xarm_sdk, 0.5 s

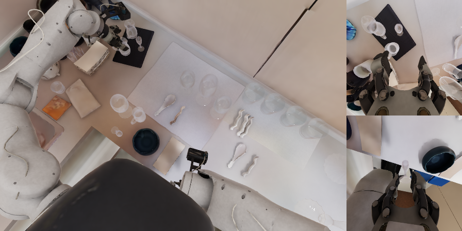R 210 -81 122, 0 1 -100, 36 -93 -1, 31. L 508 487 153, 39 -18 -91, -32 -95 5, 71. Camera 202 -4 955, 21 15 -97, 59 -81 0
right.set_servo_cartesian([209.6, -81.2, 122.1, -179.4, -0.2, 21.1])
right.set_gripper_position(219)
left.set_servo_cartesian([507.7, 486.9, 152.9, 177.1, -25.0, -17.6])
left.set_gripper_position(500)

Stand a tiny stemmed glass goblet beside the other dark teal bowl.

right.set_servo_cartesian([207.1, -85.0, 101.8, -180.3, 0.0, 21.0])
right.set_gripper_position(96)
left.set_servo_cartesian([512.8, 517.8, 141.3, 178.6, -24.5, -21.1])
left.set_gripper_position(507)
